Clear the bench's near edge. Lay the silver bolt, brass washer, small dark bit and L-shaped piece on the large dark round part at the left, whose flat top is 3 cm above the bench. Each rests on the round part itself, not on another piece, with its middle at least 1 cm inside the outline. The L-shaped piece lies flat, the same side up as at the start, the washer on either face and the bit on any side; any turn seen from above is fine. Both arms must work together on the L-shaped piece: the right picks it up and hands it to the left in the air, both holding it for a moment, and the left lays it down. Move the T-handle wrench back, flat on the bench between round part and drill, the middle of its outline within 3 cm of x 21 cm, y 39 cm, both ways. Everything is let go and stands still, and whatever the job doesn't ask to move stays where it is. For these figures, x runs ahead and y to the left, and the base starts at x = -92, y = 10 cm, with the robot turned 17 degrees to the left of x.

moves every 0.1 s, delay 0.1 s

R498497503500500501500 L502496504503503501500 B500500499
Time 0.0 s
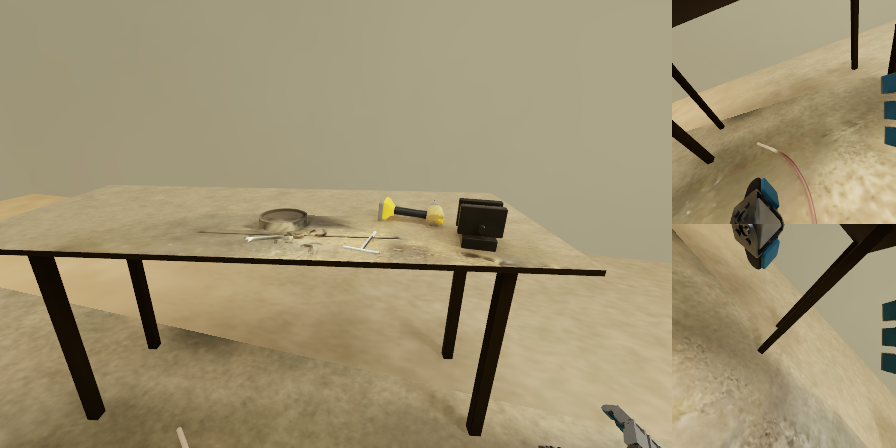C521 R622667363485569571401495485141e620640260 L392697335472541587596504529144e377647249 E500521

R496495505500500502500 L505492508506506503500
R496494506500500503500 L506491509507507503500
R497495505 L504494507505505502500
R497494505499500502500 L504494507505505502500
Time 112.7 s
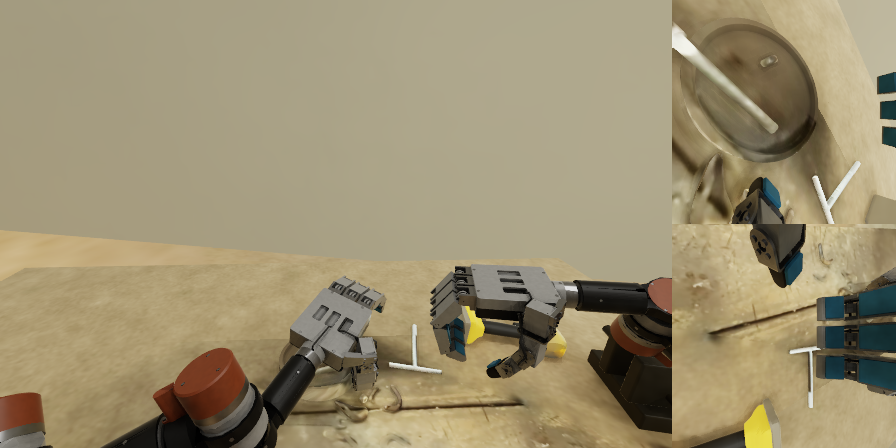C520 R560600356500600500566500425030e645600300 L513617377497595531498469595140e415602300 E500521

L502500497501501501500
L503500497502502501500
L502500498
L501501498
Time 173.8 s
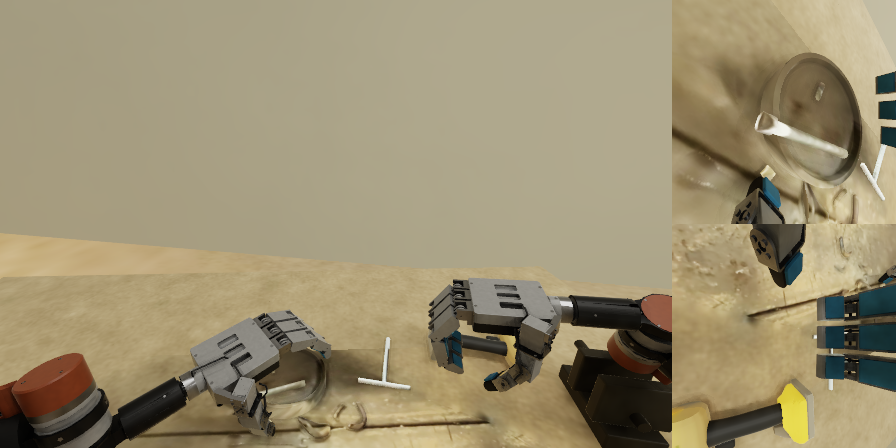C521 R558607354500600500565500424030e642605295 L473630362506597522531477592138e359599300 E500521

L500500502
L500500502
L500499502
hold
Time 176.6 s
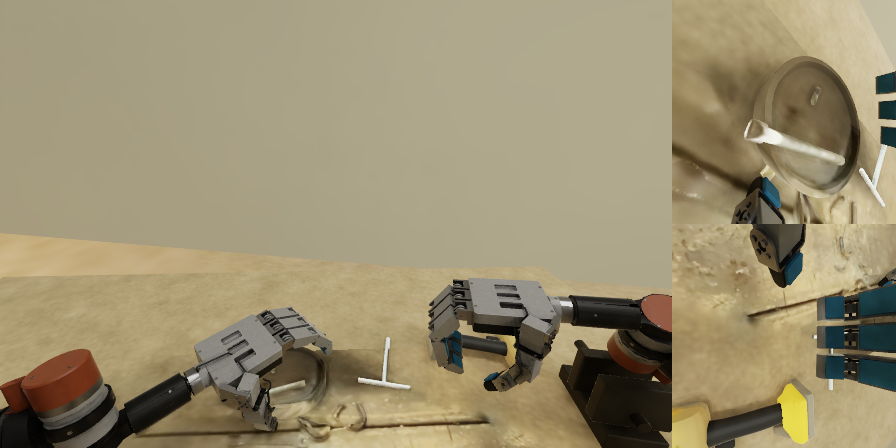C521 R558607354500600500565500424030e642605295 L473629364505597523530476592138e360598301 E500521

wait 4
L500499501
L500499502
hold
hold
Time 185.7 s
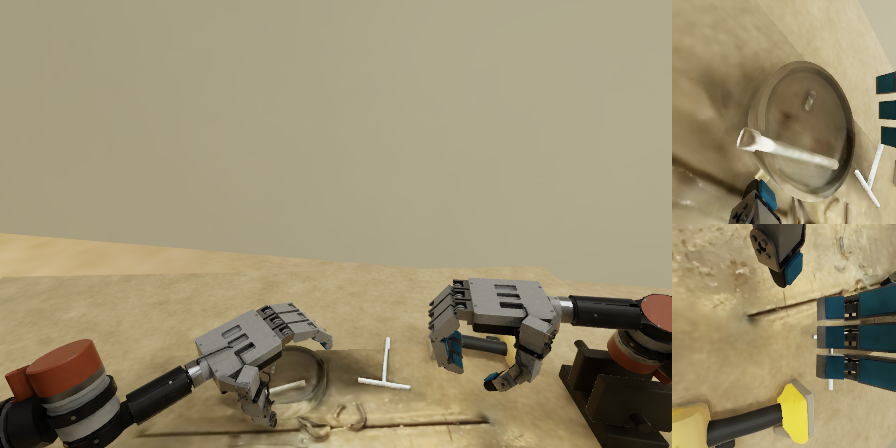C521 R558607354500600500565500424030e642605295 L473628366506597522531477592141e360598301 E500521

hold
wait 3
L500498500
L500497501
L500498501
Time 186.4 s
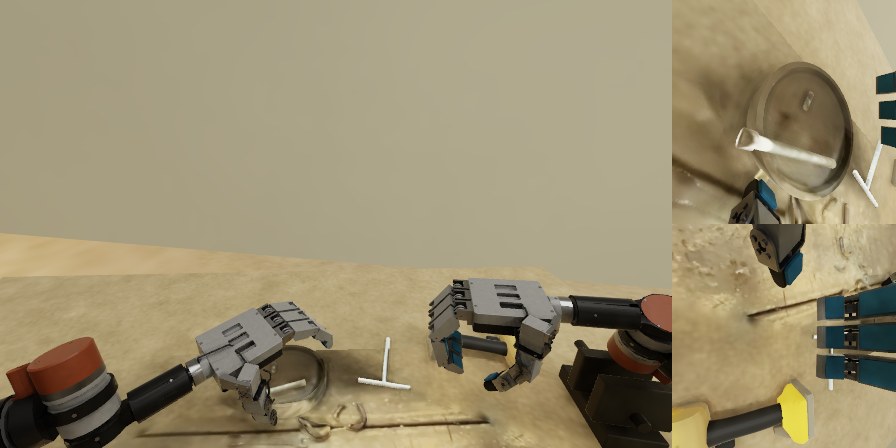C521 R558607354500600500565500424030e642605295 L473627366506597522531477592141e360597302 E500521

hold
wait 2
L500501500501499501500
L500503500
L500502499
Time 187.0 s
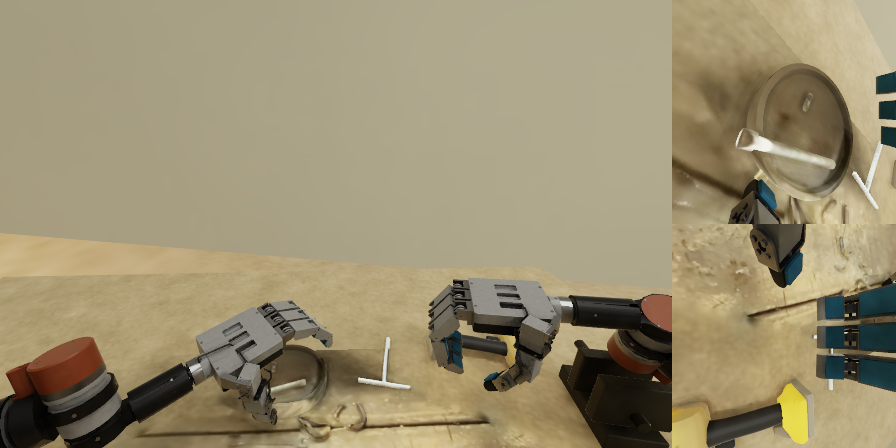C521 R558607354500600500565500424030e642605295 L473627366505597523530476592141e361597302 E500521

L500502499
L500503500
L500502500
L500501499
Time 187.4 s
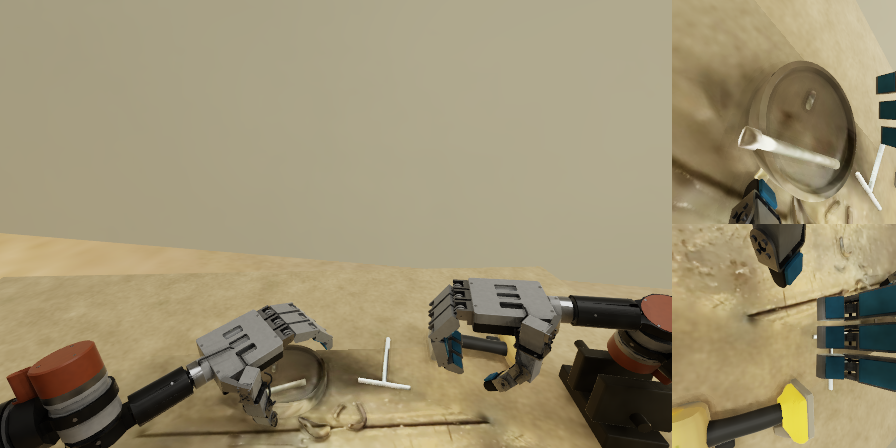C521 R558607354500600500565500424030e642605295 L473628366505597523530476592141e361598301 E500521

L499500498
L499500497
L500500497
L500500497
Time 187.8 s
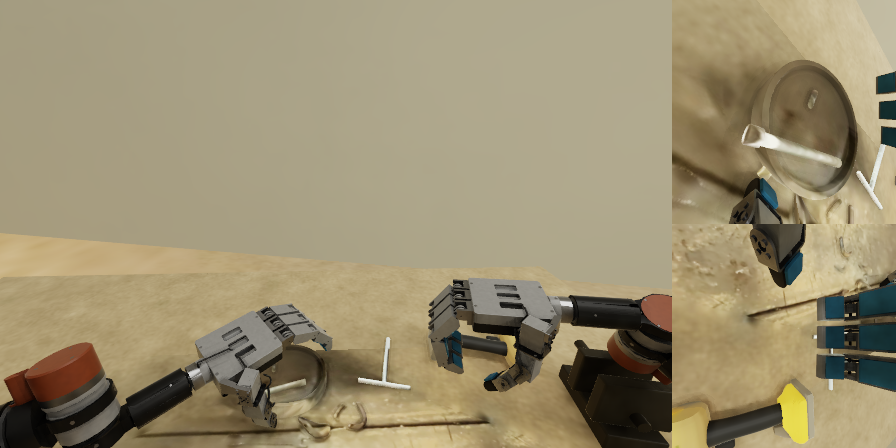C521 R558607354500600500565500424030e642605295 L473629365505597523530476592140e360599301 E500521

L499500498
L499499499
L500497500
L501498501
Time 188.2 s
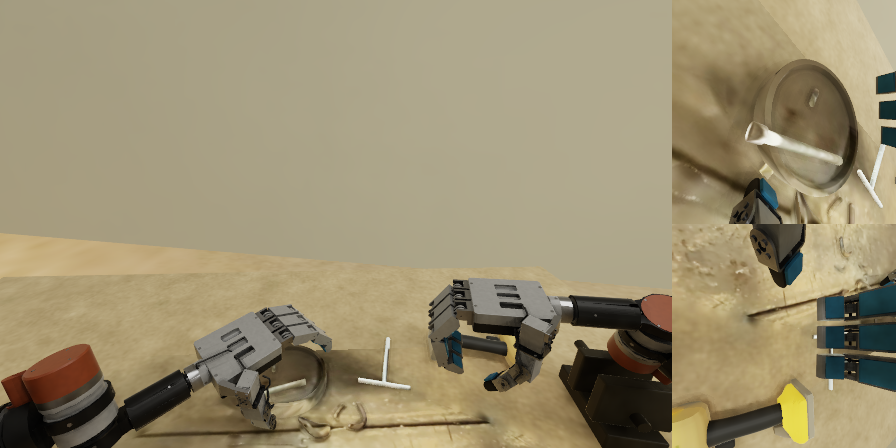C521 R558607354500600500565500424030e642605295 L473628365505597523530476592140e360599301 E500521

L501499502e501504499
L500499502
L500500501
hold
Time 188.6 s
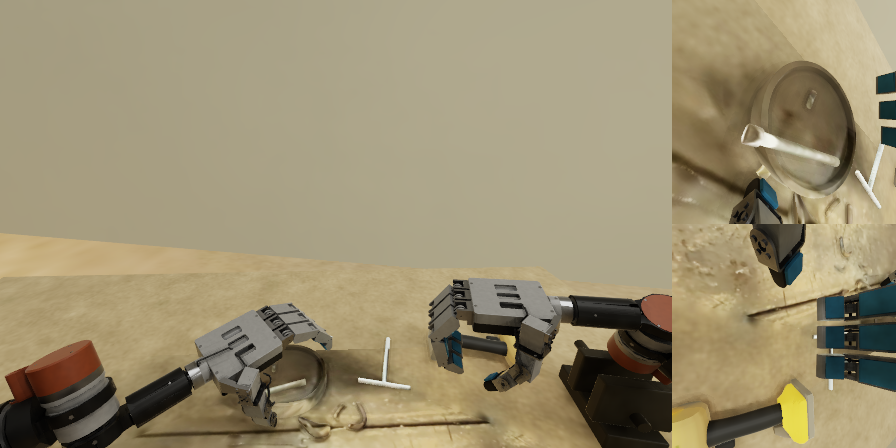C521 R558607354500600500565500424030e642605295 L473628365505597523530476592140e360599301 E500521

hold
hold
hold
L501499501
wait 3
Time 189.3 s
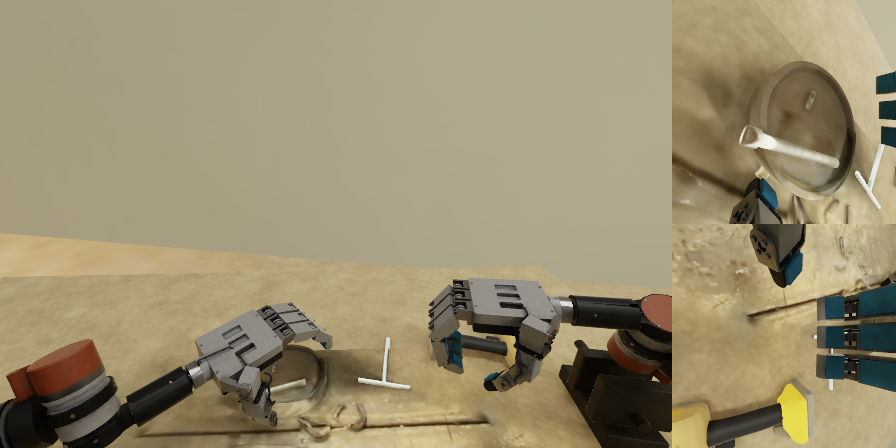C521 R558607354500600500565500424030e642605295 L473628366505597523530476592140e361599301 E500521

hold
hold
L500500501
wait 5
L500499501
L500498501
L500497501
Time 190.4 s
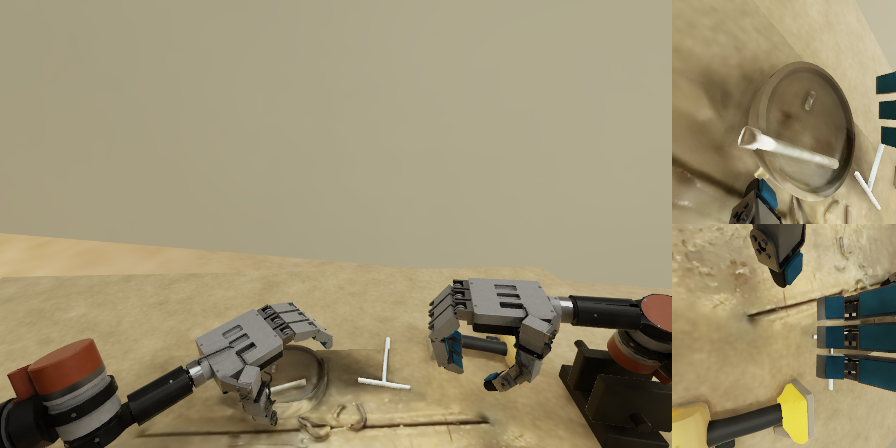C521 R558607354500600500565500424030e642605295 L473628366505597523530476592140e361599301 E500521

L500497501
hold
hold
hold
